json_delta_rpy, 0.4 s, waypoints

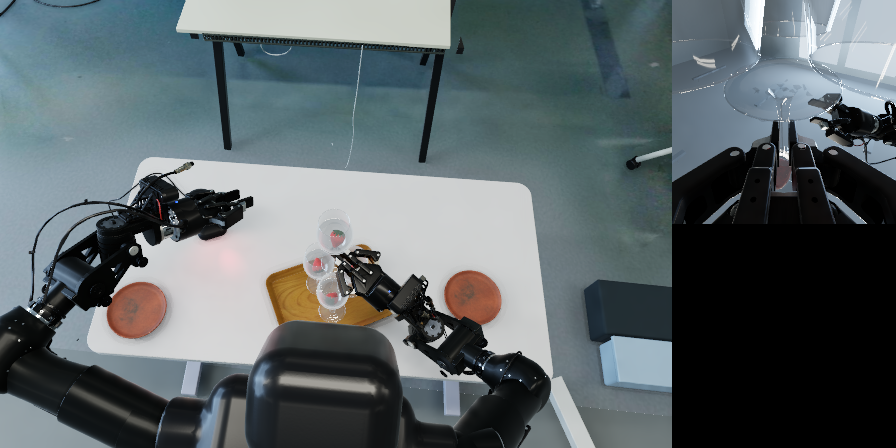R 409 -4 274, 53 81 24, -84 54 -1, 10. L 454 196 396, 64 -65 -42, -52 -76 38, 44. Camera -41 -29 1293, 45 3 -89, 10 -100 2

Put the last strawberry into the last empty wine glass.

{"right": {"position": {"x": -2.0, "y": 0.5, "z": -14.8}, "rotation": {"roll": 1.7, "pitch": -1.0, "yaw": -0.1}, "grip": 0.00}, "left": {"position": {"x": 0.0, "y": -0.1, "z": 0.2}, "rotation": {"roll": 0.0, "pitch": 0.1, "yaw": 0.0}, "grip": 0.50}}
